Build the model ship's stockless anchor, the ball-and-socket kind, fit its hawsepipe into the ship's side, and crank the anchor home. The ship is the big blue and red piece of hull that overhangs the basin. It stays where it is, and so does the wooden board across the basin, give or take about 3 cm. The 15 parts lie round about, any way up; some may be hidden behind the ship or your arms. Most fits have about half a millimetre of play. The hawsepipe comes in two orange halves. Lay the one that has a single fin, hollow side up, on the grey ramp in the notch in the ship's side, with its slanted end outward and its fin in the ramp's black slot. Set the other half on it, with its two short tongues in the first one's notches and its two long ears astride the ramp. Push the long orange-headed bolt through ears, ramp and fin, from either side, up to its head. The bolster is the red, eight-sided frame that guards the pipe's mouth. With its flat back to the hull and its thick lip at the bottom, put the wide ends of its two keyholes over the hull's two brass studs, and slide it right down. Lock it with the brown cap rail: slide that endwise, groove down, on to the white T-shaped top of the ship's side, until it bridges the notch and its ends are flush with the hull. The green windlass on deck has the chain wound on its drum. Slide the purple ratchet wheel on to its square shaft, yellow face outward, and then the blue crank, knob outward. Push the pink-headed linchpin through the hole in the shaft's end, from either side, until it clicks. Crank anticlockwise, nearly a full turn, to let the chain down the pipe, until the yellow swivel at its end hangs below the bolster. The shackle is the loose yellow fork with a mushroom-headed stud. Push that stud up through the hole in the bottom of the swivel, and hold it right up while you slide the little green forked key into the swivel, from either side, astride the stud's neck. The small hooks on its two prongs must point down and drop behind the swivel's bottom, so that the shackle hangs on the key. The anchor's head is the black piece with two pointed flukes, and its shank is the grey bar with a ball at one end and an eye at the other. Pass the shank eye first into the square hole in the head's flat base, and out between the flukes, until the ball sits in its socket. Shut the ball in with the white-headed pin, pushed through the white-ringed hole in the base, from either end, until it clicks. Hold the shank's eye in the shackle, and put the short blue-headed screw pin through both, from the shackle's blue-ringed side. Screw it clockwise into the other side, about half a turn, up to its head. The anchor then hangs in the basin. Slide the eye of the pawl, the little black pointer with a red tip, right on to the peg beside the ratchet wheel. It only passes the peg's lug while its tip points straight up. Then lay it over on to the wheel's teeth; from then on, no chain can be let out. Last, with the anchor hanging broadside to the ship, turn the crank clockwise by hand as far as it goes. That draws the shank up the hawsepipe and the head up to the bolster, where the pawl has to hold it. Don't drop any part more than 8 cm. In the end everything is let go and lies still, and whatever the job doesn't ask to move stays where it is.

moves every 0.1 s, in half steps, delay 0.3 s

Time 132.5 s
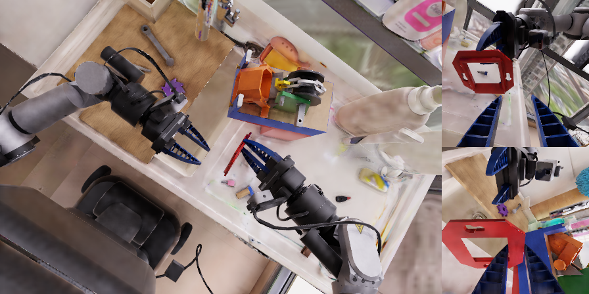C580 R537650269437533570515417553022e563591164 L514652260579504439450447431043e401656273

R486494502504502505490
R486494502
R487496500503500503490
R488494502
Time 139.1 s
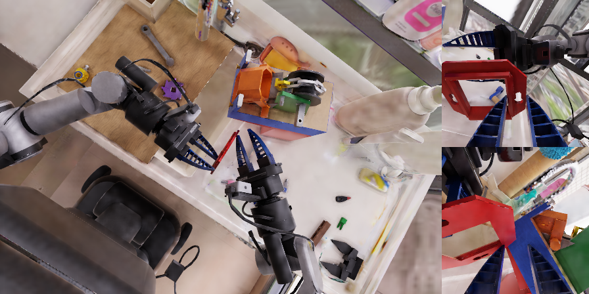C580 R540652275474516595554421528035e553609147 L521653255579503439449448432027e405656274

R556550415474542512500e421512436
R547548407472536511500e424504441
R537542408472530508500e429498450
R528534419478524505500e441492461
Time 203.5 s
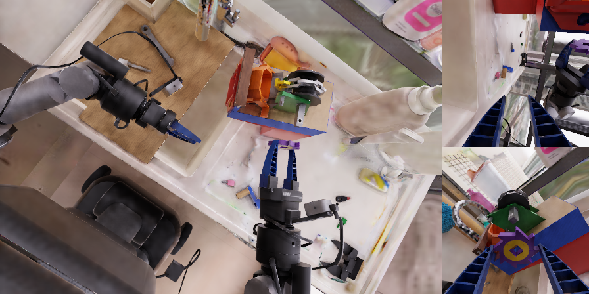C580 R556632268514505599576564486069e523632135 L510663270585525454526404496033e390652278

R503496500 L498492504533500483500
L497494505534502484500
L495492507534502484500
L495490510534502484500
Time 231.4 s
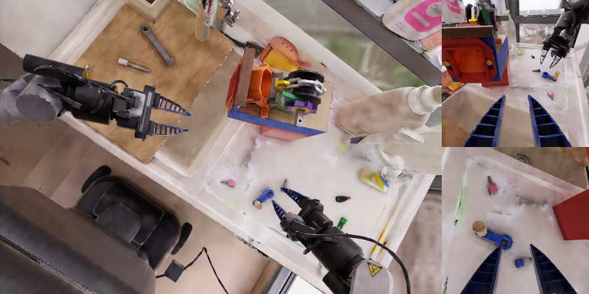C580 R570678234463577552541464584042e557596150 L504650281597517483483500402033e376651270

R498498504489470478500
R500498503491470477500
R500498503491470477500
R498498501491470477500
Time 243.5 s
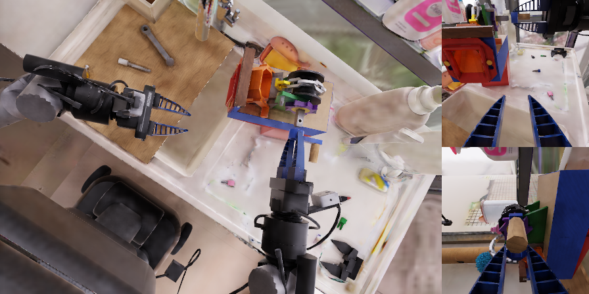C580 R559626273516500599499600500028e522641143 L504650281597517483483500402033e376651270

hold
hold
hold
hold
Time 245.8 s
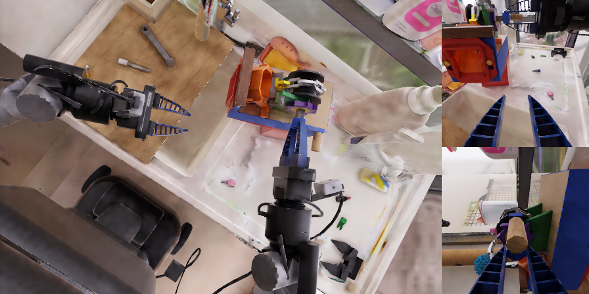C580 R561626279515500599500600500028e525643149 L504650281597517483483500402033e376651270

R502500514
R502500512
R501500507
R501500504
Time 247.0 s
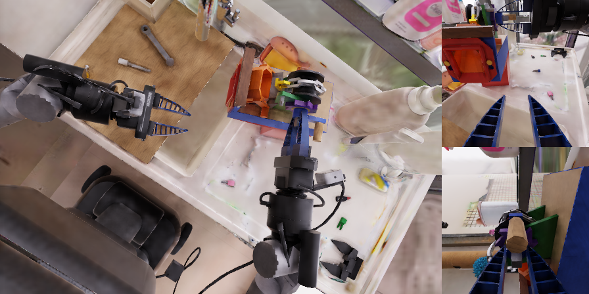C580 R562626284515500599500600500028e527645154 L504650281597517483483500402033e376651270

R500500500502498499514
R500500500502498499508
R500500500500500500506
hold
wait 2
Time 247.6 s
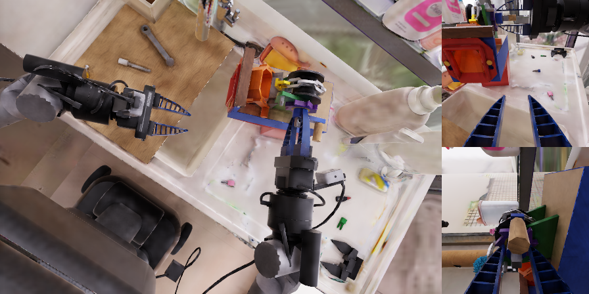C580 R562626284514500599500600500036e528645154 L504650281597517483483500402033e376651270

hold
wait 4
R494502471
R489502441
R489508425497500500500
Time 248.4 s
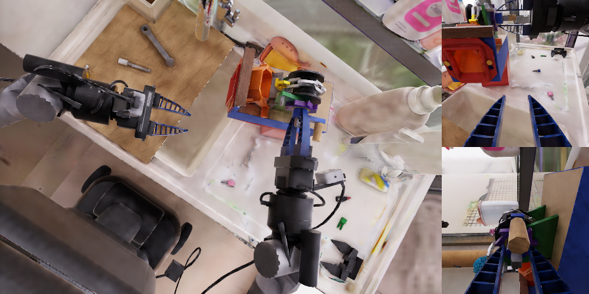C580 R562626284515500599500600500035e527645153 L504650281597517483483500402033e376651270

R494508447
R493530461481498506492
R487550464468492509492
R486554465463490506495
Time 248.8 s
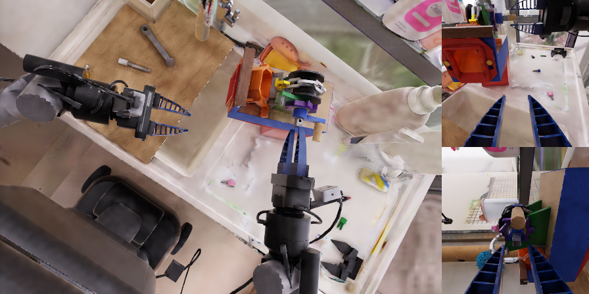C580 R559626274514500599500600500035e525640143 L504650281597517483483500402033e376651270

R488552471461492507500
R489542475460492502500
R489536475460492500500
R488528476461494497500
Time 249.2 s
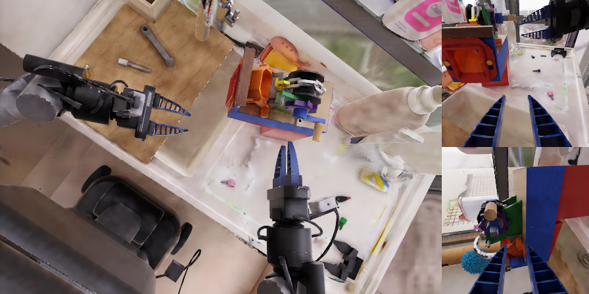C580 R557636267508522597493597479028e528631136 L504650281597517483483500402033e376651270

R486524478461496497500
R485522479461496497500
R485522479461498497500
R482528479461498497500
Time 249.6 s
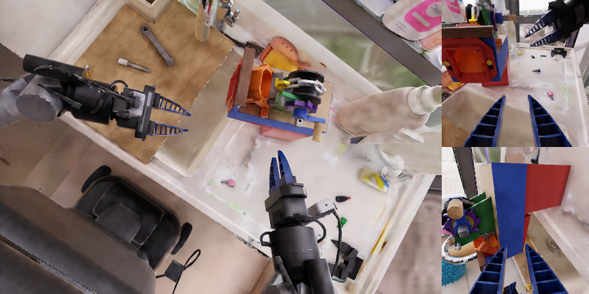C580 R554644261504549587493587451028e538619135 L504650281597517483483500402033e376651270

R477534480459498498500
R475544477460500500500
R472548476462498501500e548450559
R471558475461498504500
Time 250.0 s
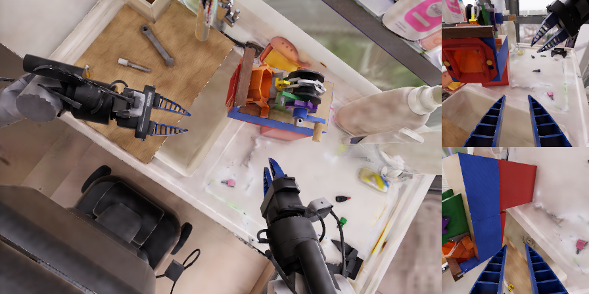C580 R551650256504572569492569428028e549607141 L504650281597517483483500402033e376651270

R475560477464500504500
R483542486476500502500
R482542489479500503500
R482552482476500502500
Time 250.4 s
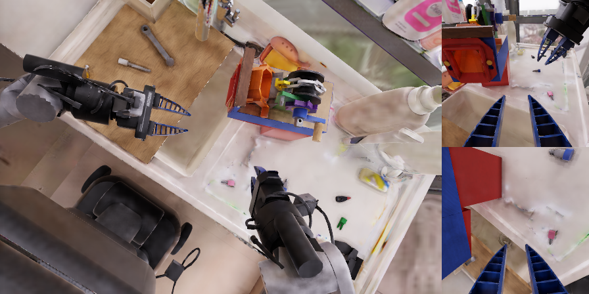C580 R545661250502589546490546412028e558599153 L504650281597517483483500402033e376651270

R477554480474498504500
R487530490486500502500
R492524494490500501500
R492530488487500500500
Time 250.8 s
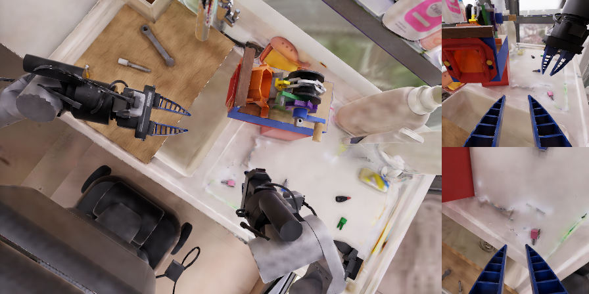C580 R541671246500596529490529405028e561604162 L504650281597517483483500402033e376651270

R491532489488500502500
R494524492490500501500
R495520491492500499500
R495516494493500501500
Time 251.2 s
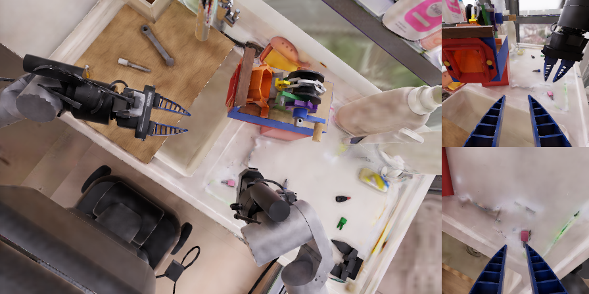C580 R539677244500598520490520403028e562608167 L504650281597517483483500402033e376651270

R496514493493500501500
R496512495
R496514495496500501500
R498514494493500501500
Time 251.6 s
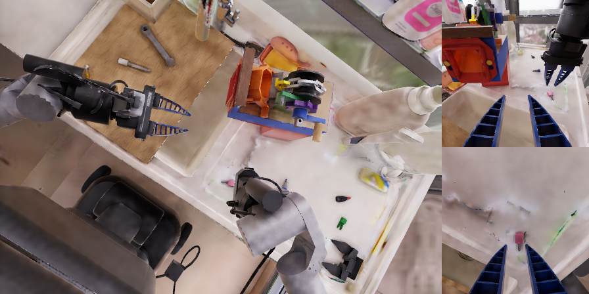C580 R538681242500599515490514402028e561611170 L504650281597517483483500402033e376651270

R499508496
hold
hold
hold
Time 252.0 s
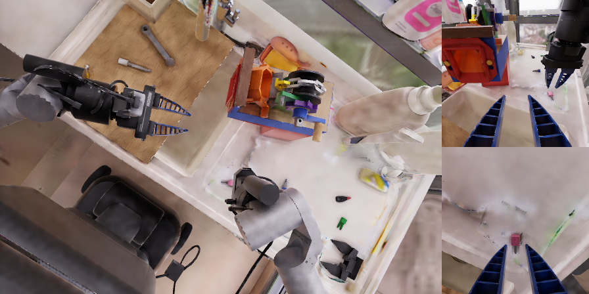C580 R538683241499599511490511401028e561613172 L504650281597517483483500402033e376651270

R498514501
R498524504498500501500
R494526502495500504500
R497520503
R500514503
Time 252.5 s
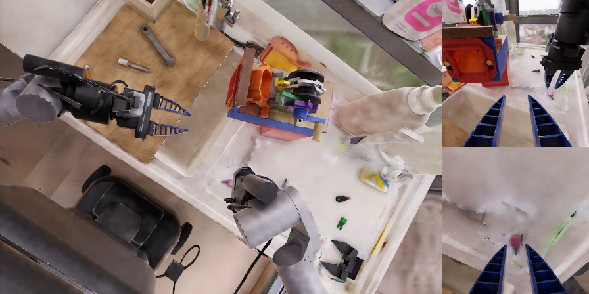C580 R538685242499599511490510401028e561614173 L504650281597517483483500402033e376651270

R498514501
R498516501
R497516500
R500514500
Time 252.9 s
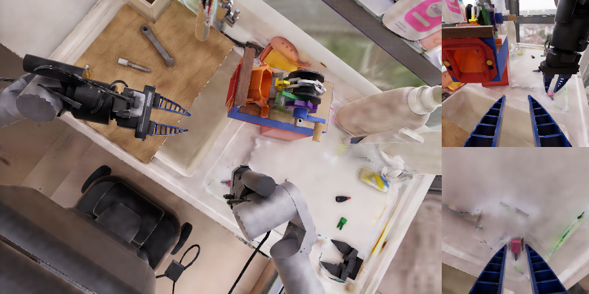C580 R537688242498600509490509401028e560616174 L504650281597517483483500402033e376651270

R500508500498500501472
R499504498498500501472
R499502498500500500485
R499502498500500500486
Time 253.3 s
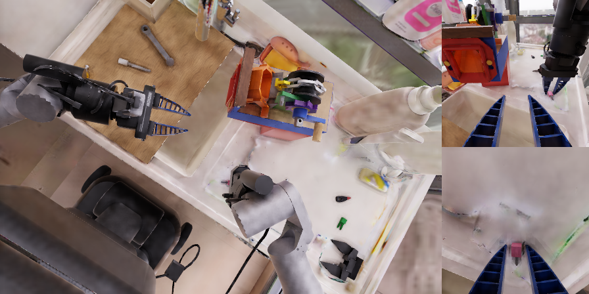C580 R537691243498600509490508401022e560617174 L504650281597517483483500402033e376651270

R499502498500500500486
R499502498500500500486
hold
hold
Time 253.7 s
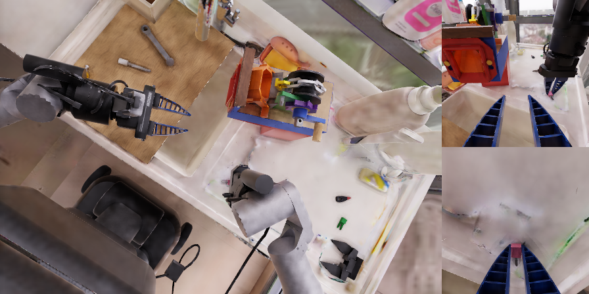C580 R537691243498600509490509401015e560617174 L504650281597517483483500402033e376651270

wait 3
R503456503502498499490
R507412505505494496490
R526392528518486487490
R534398537524480482490
R534400540526476481490
R534398542526476481490e511434482
R531400542526476481490e507438481
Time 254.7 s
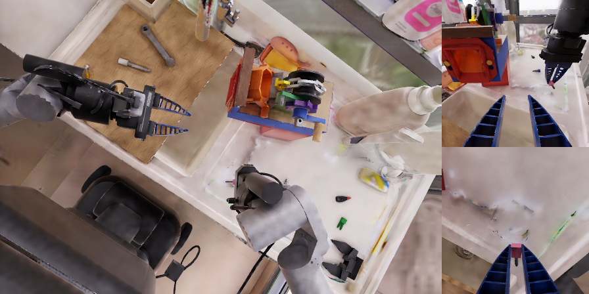C580 R539675245502599515497515401015e562609174 L504650281597517483483500402033e376651270

R531402542526476481490
R527406540526476481490
R528408539524476479490
R526416536523476481490
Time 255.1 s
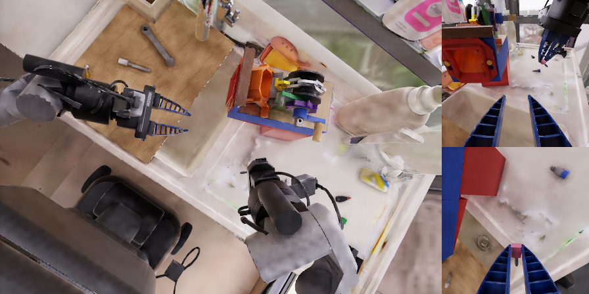C580 R545656253510594533517531407015e564598170 L504650281597517483483500402033e376651270

R524422535523478481490
R523428530523478481490
R522434526523478481490
R522442523523478481490
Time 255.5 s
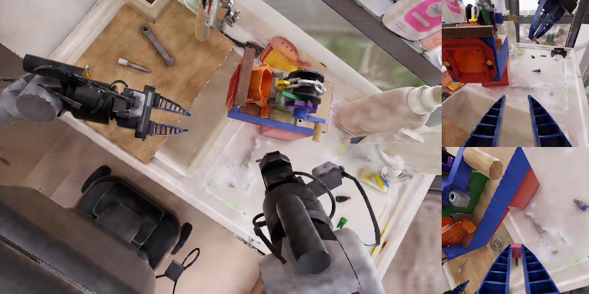C580 R550638261515585551539542418015e564591165 L504650281597517483483500402033e376651270

R520448520522478479490
R518454518522480479490
R517460517522478479490
R514468514522478479490
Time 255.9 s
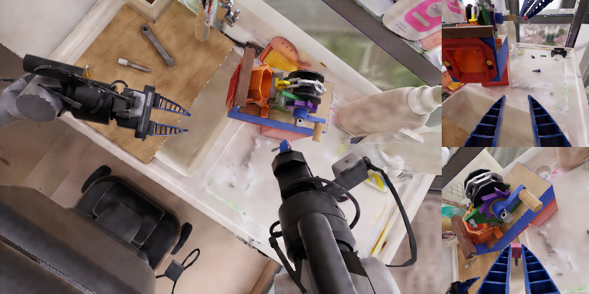C580 R554625267516573567559547434015e562589159 L504650281597517483483500402033e376651270

R516470513523482478490
R513476510523482478490
R512482508523482478490
R512488508523484478490
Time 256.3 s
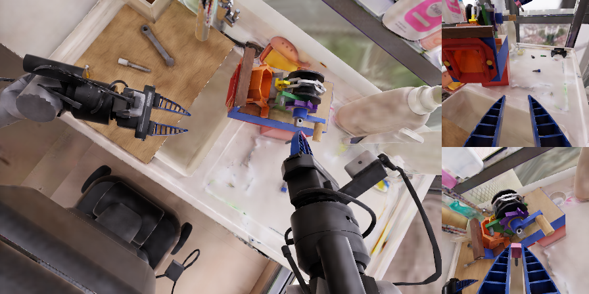C580 R557618270515561578574545450015e560596155 L504650281597517483483500402033e376651270

R511492509523484478490
R509496508523486478490
R511498507523488478490
R508502509525490476490
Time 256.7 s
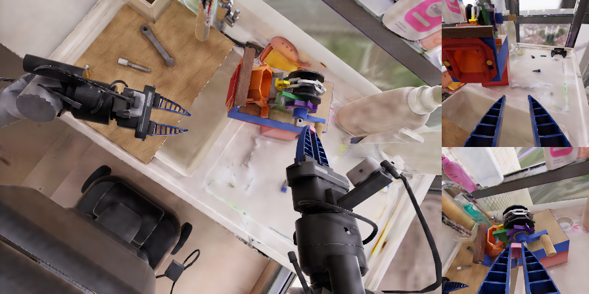C580 R560613273513542590589536471015e554611150 L504650281597517483483500402033e376651270

R508504512525490476490
R505508512522492479490
R505508512520494480490
R502508509514496486490
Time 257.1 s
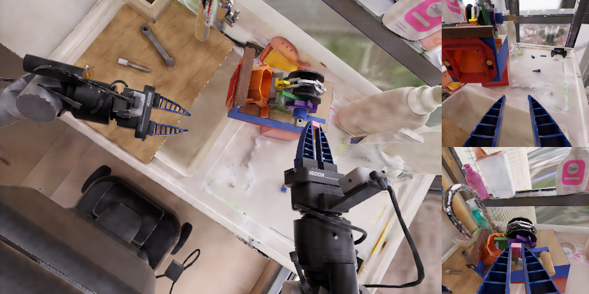C580 R561612275510523597597521485015e547621146 L504650281597517483483500402033e376651270

R502508509512498487490
R502504512515496484490
R502508512515496484490
R504508505508500491490
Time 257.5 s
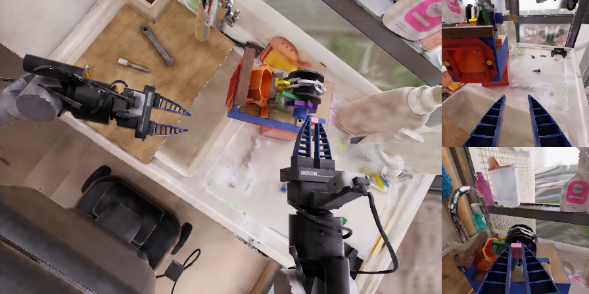C580 R562613277508508599599508492015e542626145 L504650281597517483483500402033e376651270

R501506502
hold
hold
hold
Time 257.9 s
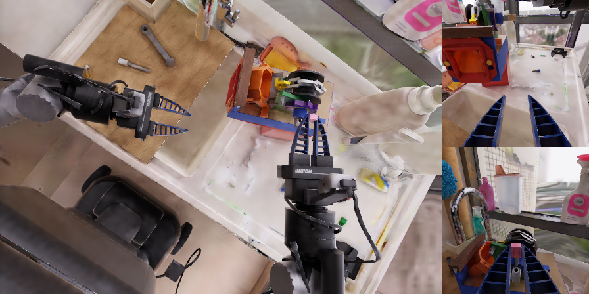C580 R562614279506500600600500494015e541628145 L504650281597517483483500402033e376651270

hold
R498504501498500501490
R500510503497502503490
R498512504497504503490
R497506503
R497502503
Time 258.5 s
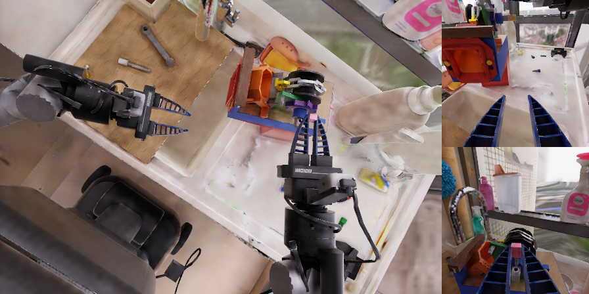C580 R562615279507501600600501493015e541628145 L504650281597517483483500402033e376651270

hold
hold
hold
hold
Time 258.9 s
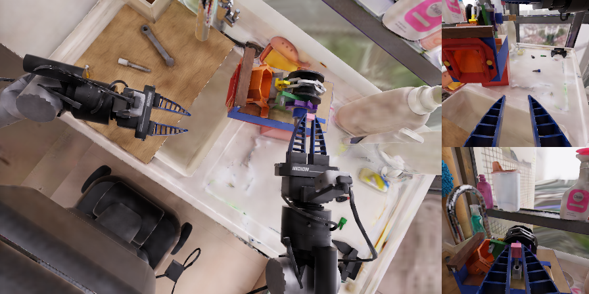C580 R562616280508502600600502492015e539631146 L504650281597517483483500402033e376651270

R502506499
R500514500
R500520500
R502520499
R500514497
R502518499
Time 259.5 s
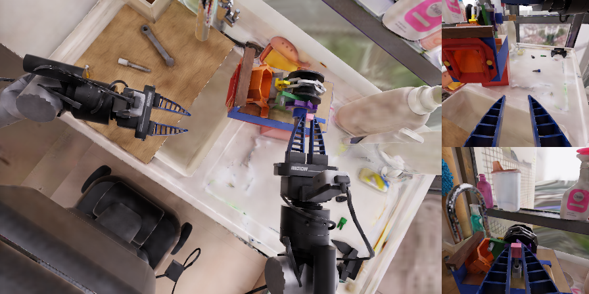C580 R562617280508501600600501492015e539631146 L504650281597517483483500402033e376651270

R500522500
R500524500
R500514500
R500512500
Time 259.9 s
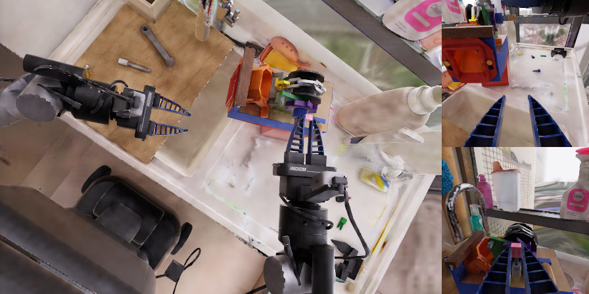C580 R562619280508500600600501492015e539631145 L504650281597517483483500402033e376651270

R500514500
R499514498
R500512497
R500512497
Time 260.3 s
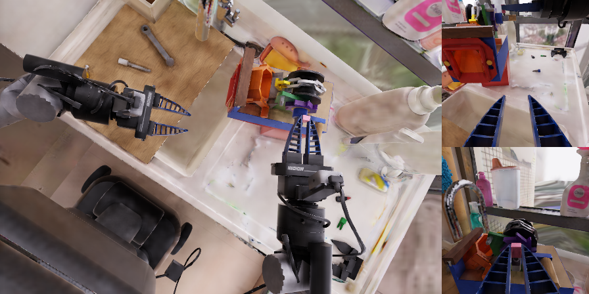C580 R562621280508501600600501492014e538631145 L504650281597517483483500402033e376651270

R500508500
R500508500
R500506500
R500504500
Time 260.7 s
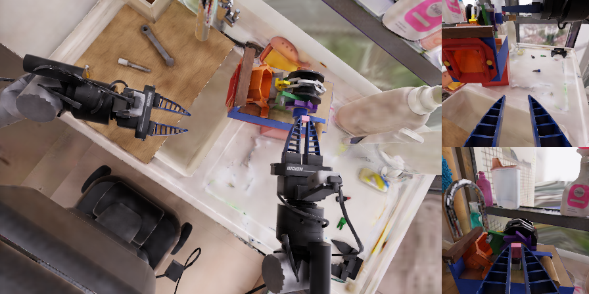C580 R562622280508500600600501492014e539630145 L504650281597517483483500402033e376651270

R500504500
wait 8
R500504500499500498514
R500504500499500498510
R499502498500500500507
hold
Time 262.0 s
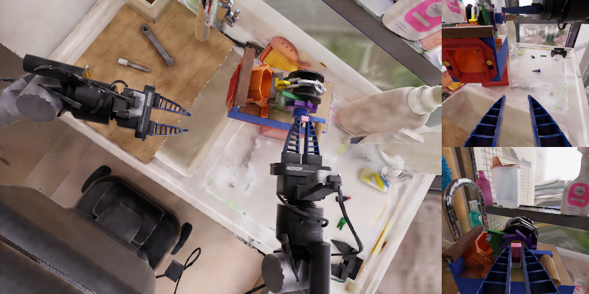C580 R562622280508501600600501492015e538630145 L504650281597517483483500402033e376651270

hold
hold
hold
hold
